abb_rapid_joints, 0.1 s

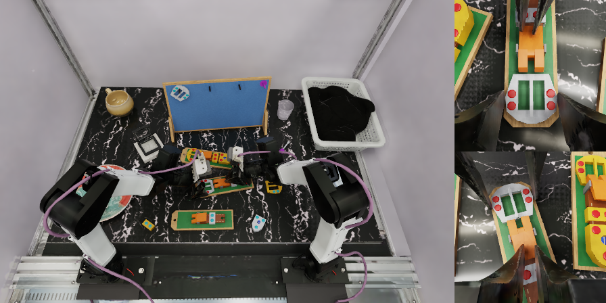R joints 23 106 45 14 -55 -40, 299 -42 44, 5 91 -41, 100 -5 1, 9. L joints -29 100 39 17 39 31, 280 40 29, 17 -82 -54, -98 -21 0, 61. Camera -124 -21 889, 54 -2 -84, 0 -100 2
T_ROB_R: MoveAbsJ [22.9,105.7,45.5,14.2,-54.9,-40.1], vmax, fine, tool0;
T_ROB_R: g_MoveTo 9.1;
T_ROB_L: MoveAbsJ [-29.4,100.4,39.4,17.0,39.2,31.1], vmax, fine, tool0;
T_ROB_L: g_MoveTo 61.1;

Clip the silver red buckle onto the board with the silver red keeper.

T_ROB_R: MoveAbsJ [22.5,107.0,43.4,12.4,-52.9,-40.1], vmax, fine, tool0;
T_ROB_R: g_MoveTo 8.4;
T_ROB_L: MoveAbsJ [-30.1,101.0,40.1,17.1,38.8,30.6], vmax, fine, tool0;
T_ROB_L: g_MoveTo 49.6;
